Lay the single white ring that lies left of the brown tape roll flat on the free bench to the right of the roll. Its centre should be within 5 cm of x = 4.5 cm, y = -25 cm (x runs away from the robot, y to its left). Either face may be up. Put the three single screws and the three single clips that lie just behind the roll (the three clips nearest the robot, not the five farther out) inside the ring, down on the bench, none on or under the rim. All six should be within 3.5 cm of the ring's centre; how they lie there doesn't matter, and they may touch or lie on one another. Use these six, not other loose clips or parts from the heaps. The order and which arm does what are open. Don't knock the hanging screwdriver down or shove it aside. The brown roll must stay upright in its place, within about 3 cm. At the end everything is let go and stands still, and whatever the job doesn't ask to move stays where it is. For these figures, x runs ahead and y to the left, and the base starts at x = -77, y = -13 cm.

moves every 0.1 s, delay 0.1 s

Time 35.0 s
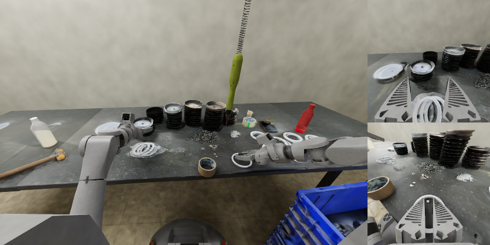C529 R576636394451564558576500565023e632528277 L437607420499543590600501501119e432597268 E500530

R499502501
R497501501
R494500503
R493500503
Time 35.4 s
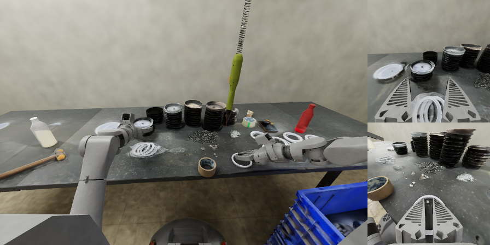C529 R575637395451564559577500564023e632528278 L437607420499543590600501501119e432597268 E500530

R492501502
R492501502
R492501501
R493501500
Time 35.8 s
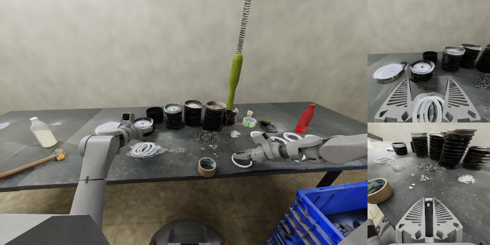C529 R573637397451564559577500564023e631528280 L437607420499543590600501501119e432597268 E500530

R493501500
R495501499
R497501498
R502501496
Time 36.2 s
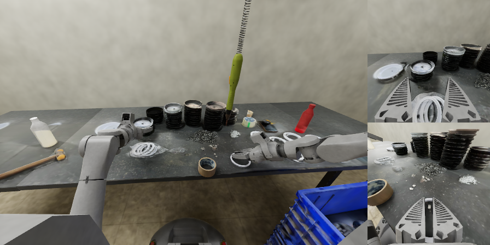C529 R572637397451564559576500564023e631528281 L437607420499543590600501501119e432597268 E500530

R505501494
R506501493
R506500494
R506500495
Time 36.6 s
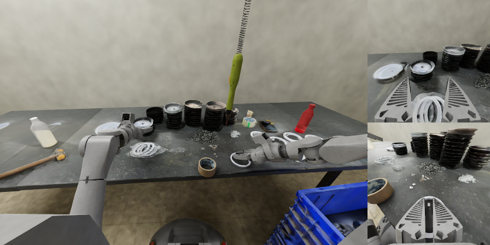C529 R574637396451564559577500564023e632528279 L437607420499543590600501501119e432597268 E500530

R506500495
R506500495
R503500496
R501501497
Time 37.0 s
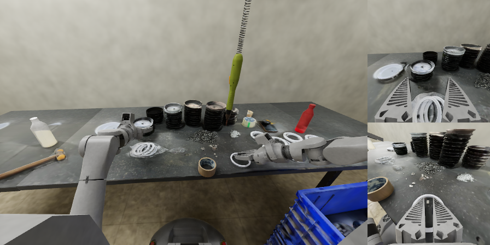C529 R576637395451564559577500564023e632528278 L437607420499543590600501501119e432597268 E500530

R500501497
R500501497
R500501497
R500501497
R500502497
R500501498
hold
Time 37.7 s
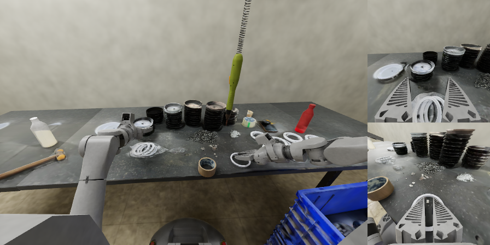C529 R576637394451564558576500565024e632528278 L437607420499543590600501501119e432597268 E500530

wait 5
R497502501
R495505502
R495504503
R497503503
R498501504
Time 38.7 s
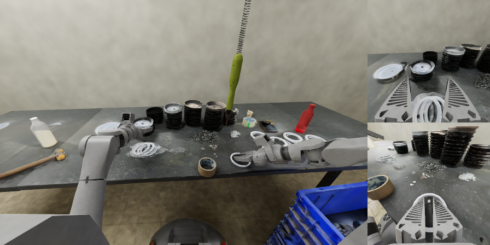C529 R575639394450565558576500565023e632529279 L437607420499543590600501501119e432597268 E500530

R499500504
R499500503500500500495
R499500502500500500495
R499500501500500500494
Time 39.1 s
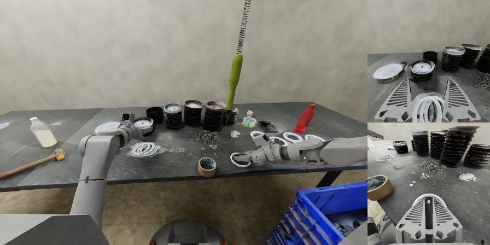C529 R574639395450565558576500565019e631529280 L437607420499543590600501501119e432597268 E500530

R500500501500500500494
R500500501500500500494
R499500501500500501495
R499499501500501501495
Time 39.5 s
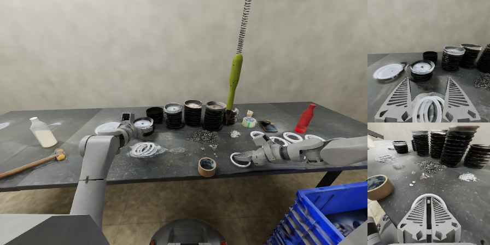C529 R574639395450564558575500566009e631529280 L437607420499543590600501501119e432597268 E500530

R499499501500501500495
R499500501500501500495
R499500501500500500495
R499500500500500500495
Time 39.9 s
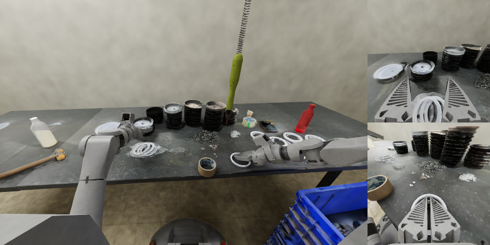C529 R574639395450564558576500565006e631529280 L437607420499543590600501501119e432597268 E500530

R499495500500500500507
R499491500
R500487500499502499500
R501485500498504499500
R501488502499503499500
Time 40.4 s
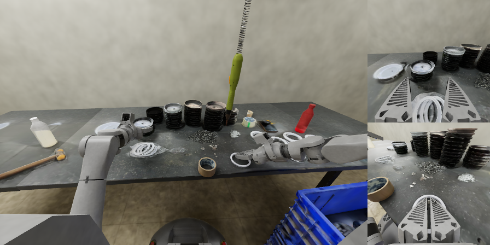C529 R575635395452566558577500563006e632527278 L437607420499543590600501501119e432597268 E500530

R500494502
hold
hold
hold
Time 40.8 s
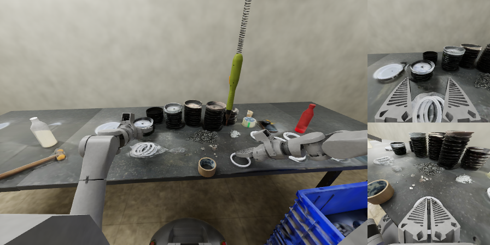C529 R575633395453566559578499563006e632526277 L437607420499543590600501501119e432597268 E500530

hold
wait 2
R502499500498502499500
R504497500497505498500
R505497502496507497500
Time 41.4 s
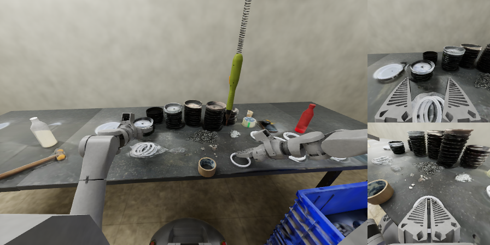C529 R576634395457568559580500560006e632525277 L437607420499543590600501501119e432597268 E500530

R506499502494508496500
R505502501495507496500
R502501502497505497500
R501504502497504498500
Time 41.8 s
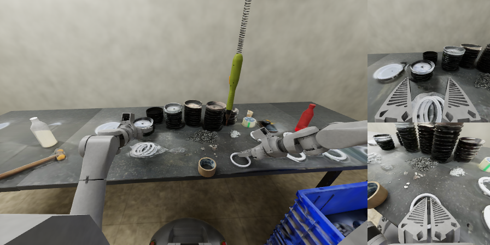C529 R579635395467575558586500550006e632523279 L437607420499543590600501501119e432597268 E500530

R500504502498502499500
R500507500499501499500
R502507501499501499500
R500505502
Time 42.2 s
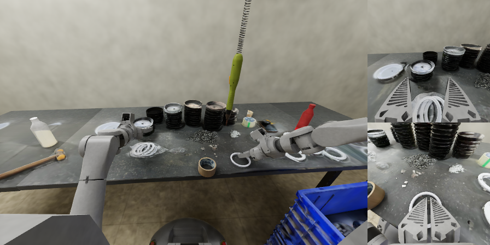C529 R579637395469577556588500548006e631523281 L437607420499543590600501501119e432597268 E500530

R500503503
R500501503
R500499503
R500499503
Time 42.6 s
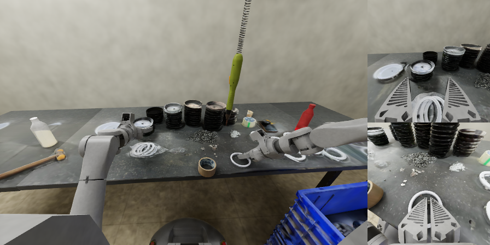C529 R579639395469577556588500548006e631523282 L437607420499543590600501501119e432597268 E500530

R500498503
hold
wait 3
R500499501500500500514
R500499501500501500509
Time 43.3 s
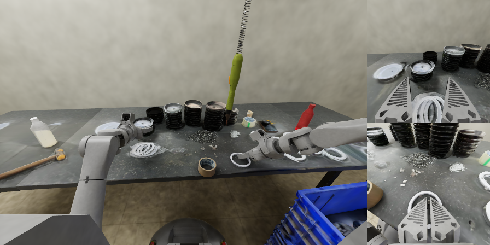C529 R579638395469577556588500548011e631523282 L437607420499543590600501501119e432597268 E500530

hold
hold
R498500499
R498500499
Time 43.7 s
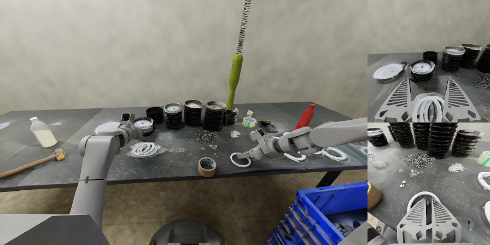C529 R579638396470577557588500547015e631523282 L437607420499543590600501501119e432597268 E500530

R499495499
R499490499
R491487497501497501500
R482487494503494501500
R468492493505490503509
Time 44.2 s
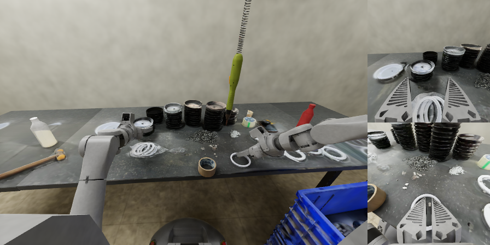C529 R576634395467575557586499551015e631522281 L437607420499543590600501501119e432597268 E500530

R458495494506488504509
R455501493505487505506
R453502495505487505500
R465507498504489504500
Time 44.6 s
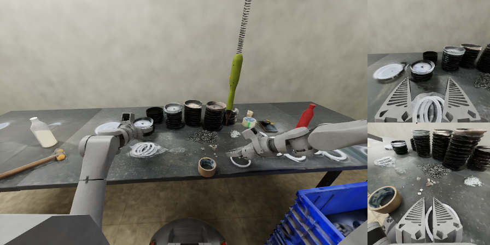C529 R558631394453568556577500564023e631524283 L437607420499543590600501501119e432597267 E500530

R472510499503491503500
R482511500502494501500
R487511500501496500500
R493507500
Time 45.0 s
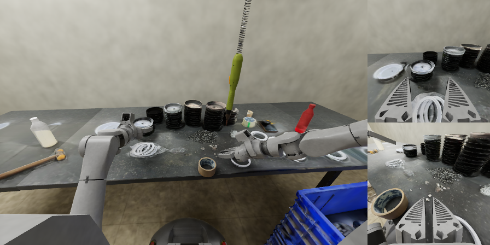C529 R550634395446564554571500571023e629526288 L437607420499543590600501501119e432597267 E500530

R497504499
hold
hold
hold
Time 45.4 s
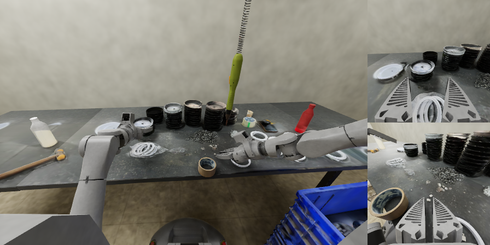C529 R549635395446564554570500571023e628527290 L437607420499543590600501501119e432597268 E500530

R497503503
R494506506
R494508505
R495508503
R497506503
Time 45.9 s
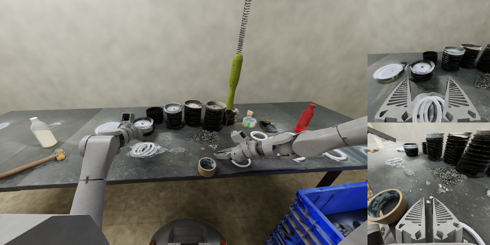C529 R547637397445564554570499572023e626528292 L437607420499543590600501501119e432597267 E500530

R498504503
R499503502
R499502501
R500501501500501500495
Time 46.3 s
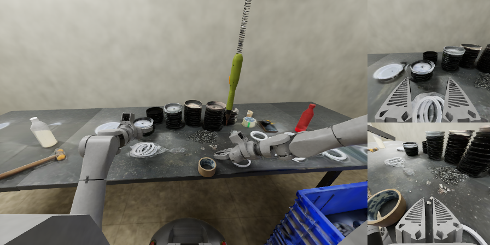C529 R546639398445564553570500572023e625529294 L437607420499543590600501501119e432597268 E500530

R501500501500501500495
R500500500500500501494
R500500500500500501494
R501501500500500500494
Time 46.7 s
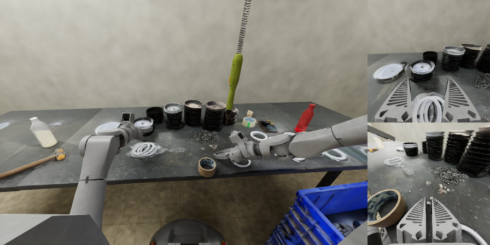C529 R546639398445564554570500572014e625529294 L437607420499543590600501501119e432597268 E500530

R500500500500500500495
R500500500500500500495
R500500500500500500495
R500500500500500500495
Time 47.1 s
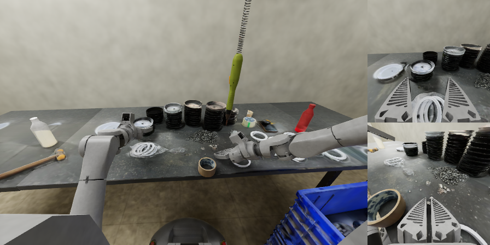C529 R546639398445564554570500572011e625529294 L437607420499543590600501501119e432597268 E500530

R500496500500500500507
R500491500
R504486498499502500500
R509484496498503499500
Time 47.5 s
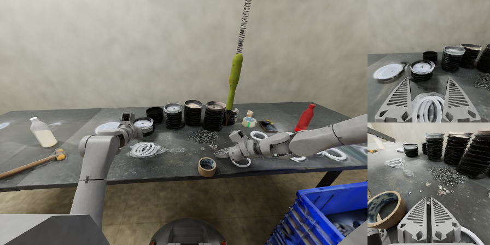C529 R546636398445564554570500571011e626528293 L437607420499543590600501501119e432597268 E500530

R510488498499503499500
R509493500
R508498498499502499500
R508498497
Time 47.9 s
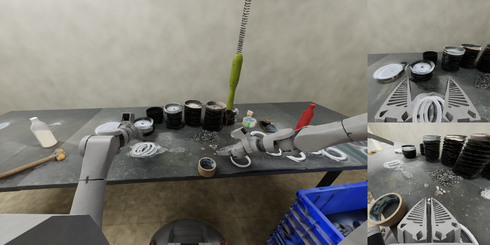C529 R550632398448565555572500569011e628525290 L437607420499543590600501501119e432597268 E500530

R507497497499502499500
R506499497
R503500498
R503501498
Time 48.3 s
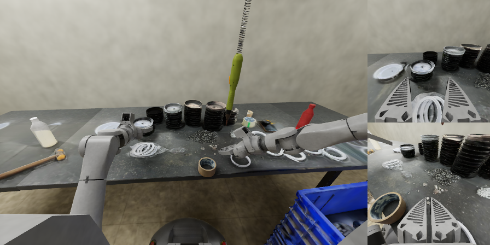C529 R551631398449566555573500568011e628524289 L437607420499543590600501501119e432597268 E500530

R502501498
R501501498
R501502498
R501502498
R501501498
R501501498
R501501498
R501501498
R501501498
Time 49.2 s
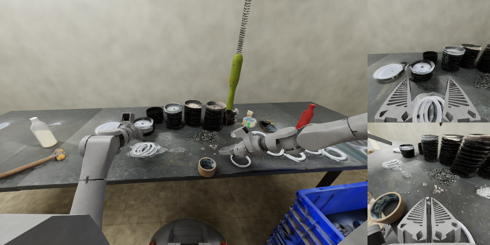C529 R552631397449566555573500568011e628524288 L437607420499543590600501501119e432597268 E500530

hold
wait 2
R514500497498504498500
R528499494497507497500
R542496494496510497500
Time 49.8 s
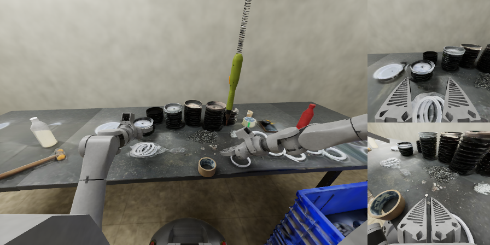C529 R557632395454569555577500564011e630523285 L437607420499543590600501501119e432597268 E500530

R551494493495512496500
R548498494495512497500
R540501497497510498500
R528507498498507498500
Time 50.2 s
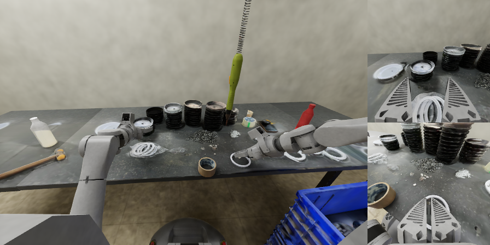C529 R576633392465575556585500552011e632523278 L437607420499543590600501501119e432597268 E500530

R520510499498505498500
R512511499499503499500
R507511499
R503508501
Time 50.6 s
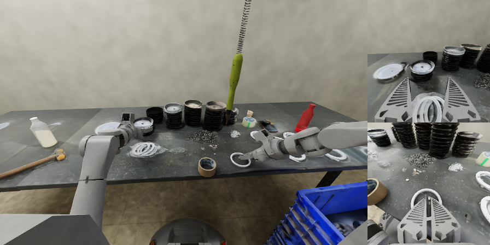C529 R581637391469577556588500548011e633524276 L437607420499543590600501501119e432597268 E500530

R502505502
R501501503
R501500503
R501499503
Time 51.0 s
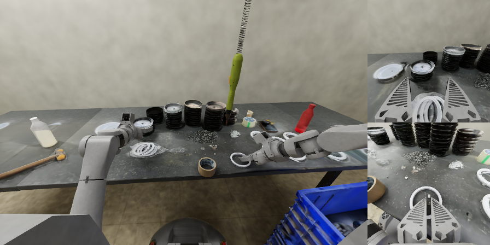C529 R581639391469577556588500548011e633524277 L437607420499543590600501501119e432597268 E500530

R500498503
R500498503
R500498503
R500498503
R500498503
R501499502
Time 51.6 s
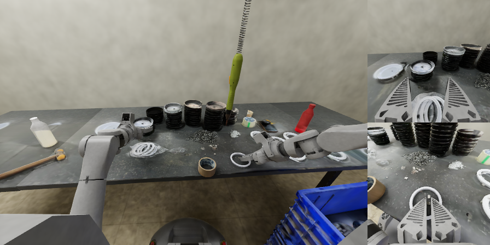C529 R581638391469577557588500548011e632524277 L437607420499543590600501501119e432597268 E500530

hold
hold
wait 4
R500500500500500500514
R500500499500500500509
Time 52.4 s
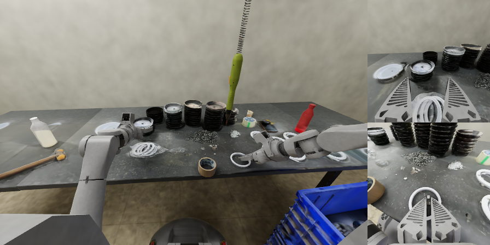C529 R582638391469576557588500548016e632524277 L437607420499543590600501501119e432597268 E500530

hold
hold
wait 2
R499494500
R499489500
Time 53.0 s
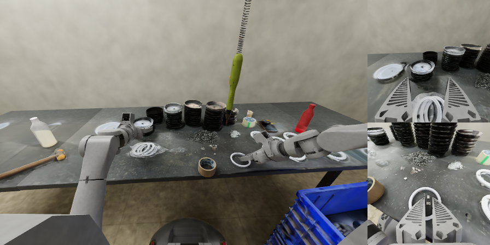C529 R581637392469576557588500548020e633524276 L437607420499543590600501501119e432597268 E500530

R489487500502501501500
R479487500504502502500
R462492502507504504512
R450496505509505505512
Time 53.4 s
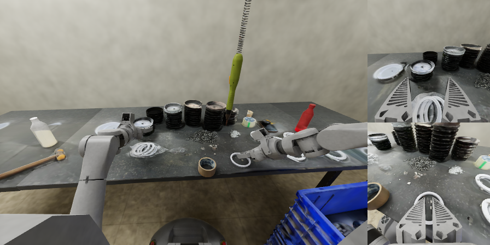C529 R574632393470572563590498544025e632525277 L437607420499543590600501501119e432597268 E500530

R444502503509504506500
R444505503509504506494
R454512502506503504495
R462517500504501503500
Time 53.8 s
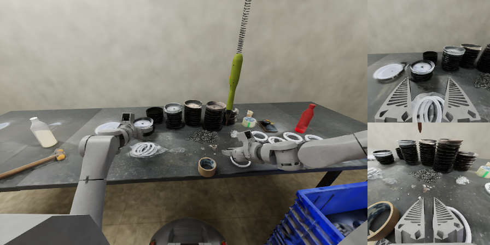C529 R554631398470560575593499538025e629529285 L437607420499543590600501501119e432597268 E500530

R476516501
R486514503501500501500
R495508503
R498505500
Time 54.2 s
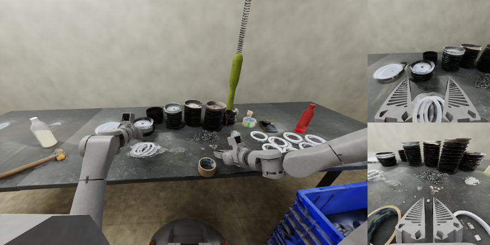C529 R547635399469557576593500537025e626533292 L437607420499543590600501501119e432597268 E500530

hold
hold
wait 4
R499502504
R497505508
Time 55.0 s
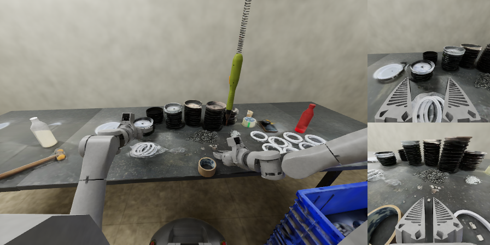C529 R547636400470557576593500537025e625534293 L437607420499543590600501501119e432597268 E500530

R496506507
R495506505
R496505504
R496504502
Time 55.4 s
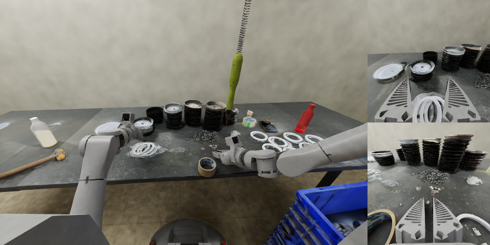C529 R546638403470557576593500537025e623535295 L437607420499543590600501501119e432597268 E500530

R497503501
R497502501
R498501500500500500495
R498500499500500500495
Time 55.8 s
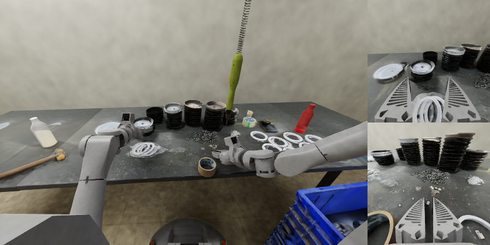C529 R546639404470557576593500537023e623536296 L437607420499543590600501501119e432597268 E500530

R499500499500500500494
R498500498500499500494
R498500498500499500494
R498500499500500500495
